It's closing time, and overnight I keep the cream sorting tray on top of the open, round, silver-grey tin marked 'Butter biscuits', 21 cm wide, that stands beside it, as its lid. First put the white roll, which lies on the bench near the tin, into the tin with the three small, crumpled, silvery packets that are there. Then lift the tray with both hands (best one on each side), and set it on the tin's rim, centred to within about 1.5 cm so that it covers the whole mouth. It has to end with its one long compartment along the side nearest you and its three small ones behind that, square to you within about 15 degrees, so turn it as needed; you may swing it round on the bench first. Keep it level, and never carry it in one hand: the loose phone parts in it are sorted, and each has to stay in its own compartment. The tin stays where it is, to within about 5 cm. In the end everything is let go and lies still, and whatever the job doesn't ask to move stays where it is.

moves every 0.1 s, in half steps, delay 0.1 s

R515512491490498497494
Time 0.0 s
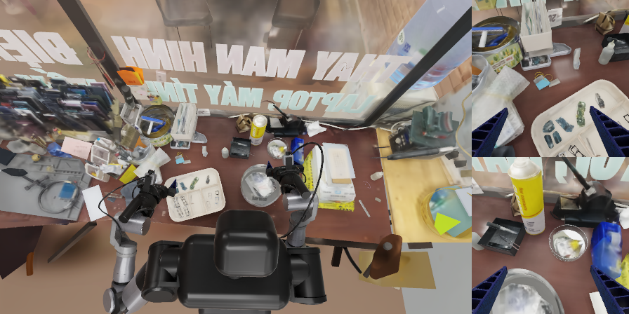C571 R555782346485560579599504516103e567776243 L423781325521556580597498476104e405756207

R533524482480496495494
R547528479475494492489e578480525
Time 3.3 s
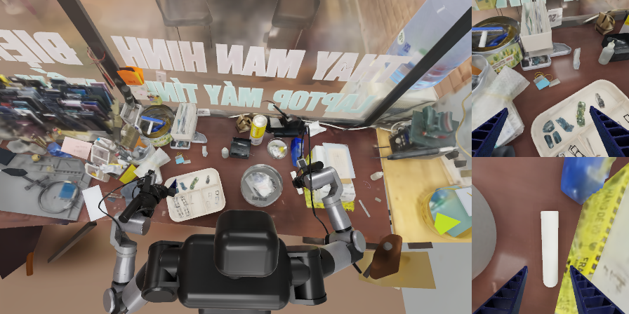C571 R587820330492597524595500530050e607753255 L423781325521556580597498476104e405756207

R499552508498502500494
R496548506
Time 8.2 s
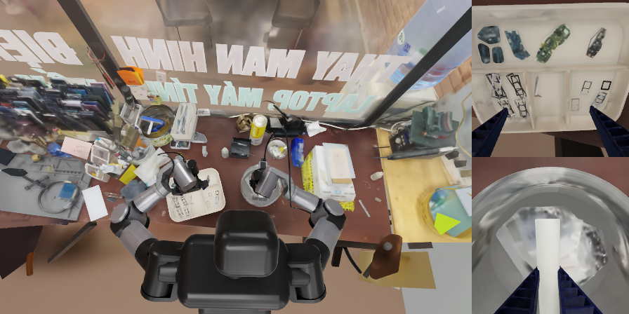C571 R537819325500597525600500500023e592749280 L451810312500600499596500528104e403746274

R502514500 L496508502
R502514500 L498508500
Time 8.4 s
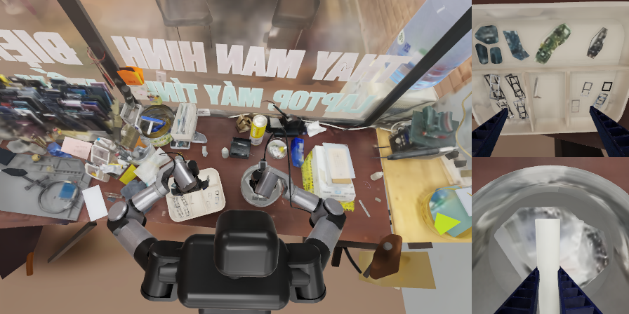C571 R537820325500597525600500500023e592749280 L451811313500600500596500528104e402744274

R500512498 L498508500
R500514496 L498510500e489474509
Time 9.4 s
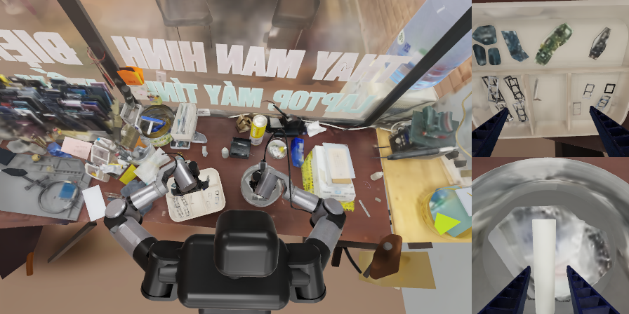C571 R537822325500597525600500499046e592749280 L451813313500600500596500528104e400740276

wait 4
R500478500 L498524498
R500458500 L498546498
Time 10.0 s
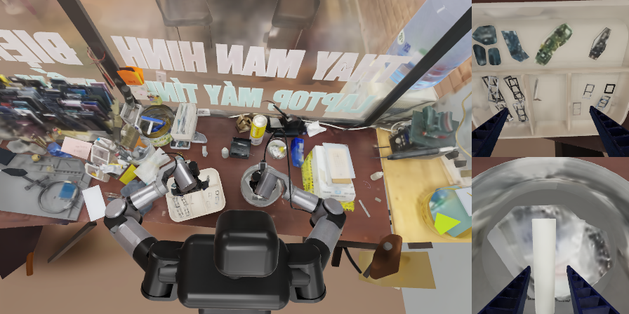C571 R537821325501597524600499499046e592748280 L451814313500600501596500528104e400740275

R498446504 L497550490
R500452504 L497540492
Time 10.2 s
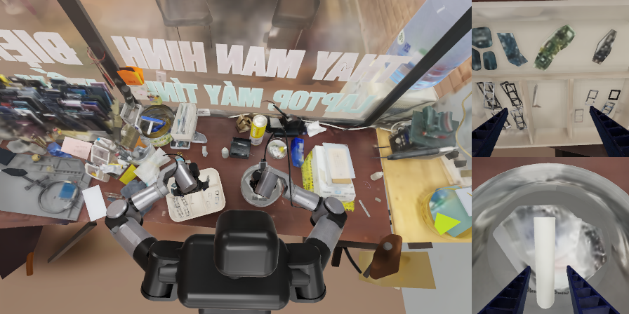C571 R537816325501597524600499499046e592746281 L450819313500600500596500528104e401742275

R500460504 L498532494
R500466502e511470513 L498526496
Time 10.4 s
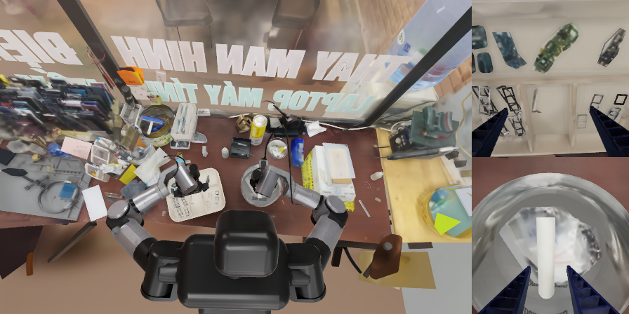C571 R537811325501597524600500499046e593744283 L450823312500600500596500528104e401744274

R500474502e511468515 L500520496
R502480502 L500516496
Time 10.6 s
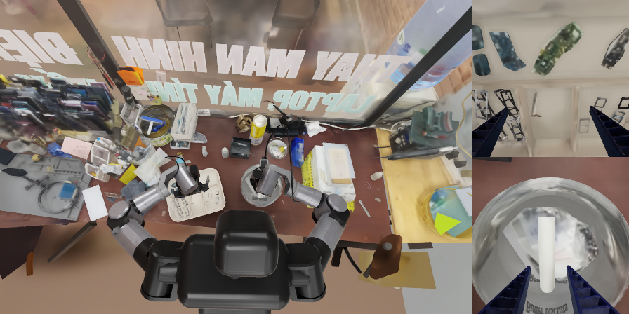C571 R537809325501597525600500499046e594741284 L450825312500600500596500528104e401744274

R502484500 L500516496
R502486500 L500514498
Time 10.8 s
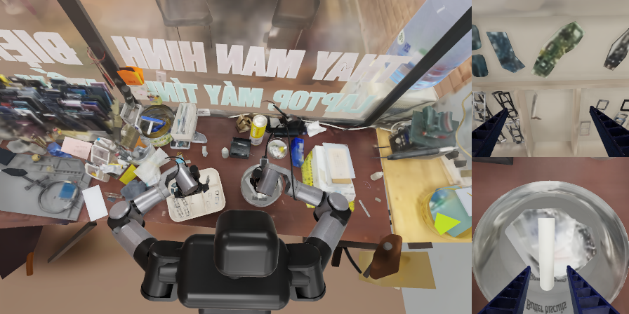C571 R537808325501597524600499499046e594740285 L450826312500600500596500528104e402745273

R500486502e509474509 L500512498
R500486500e511470511 L500510498
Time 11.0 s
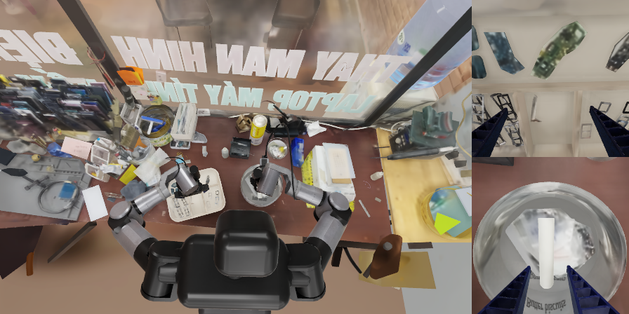C571 R537807325500597524600500499046e594739286 L450827312500600500596500528104e402745273

R502488502 L500510496
R502490498 L502510496
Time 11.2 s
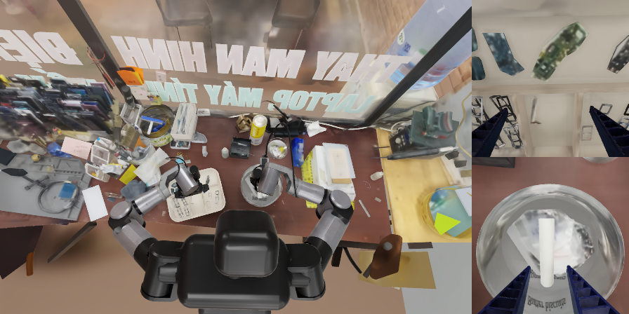C571 R537805325501597525600500499046e595736287 L450828312500600500596500528104e402746273

R502494498 L502508498500500500460
R502496500 L500504498500500500460
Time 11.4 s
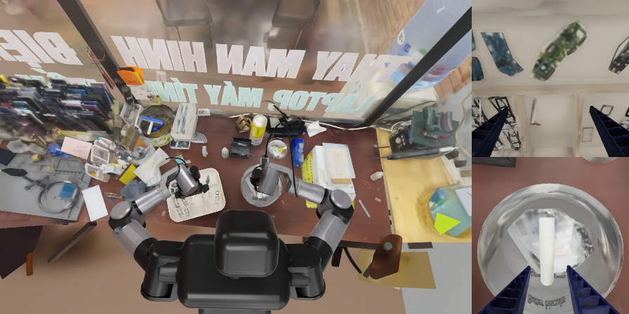C571 R537805325501597525600499499046e595736287 L450828312500600500596500528089e402746273

L500502498500500500460
L500502496500500500460
